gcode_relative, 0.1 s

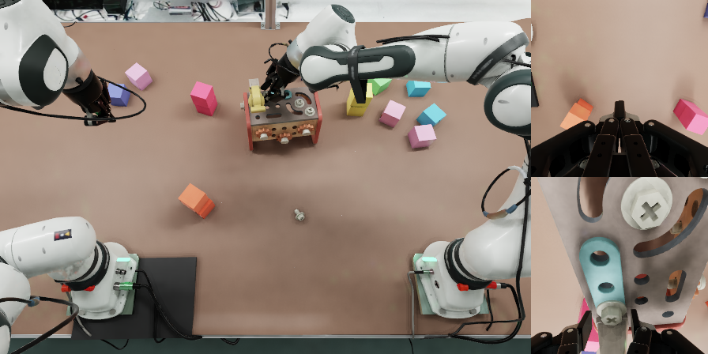R 520 32 174, -6 54 -84, -100 -6 3, 46. L 330 422 341, 0 0 -100, 100 1 0, 1. Camera -87 27 1040, 35 0 -94, 0 -100 0

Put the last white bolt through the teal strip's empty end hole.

T1 G91 G1 X-0.1 Y-2.4 Z2.7 A0.0 B0.0 C0.2 S46.0
T2 G91 G1 X0.0 Y0.0 Z0.0 A0.0 B0.0 C0.0 S0.0
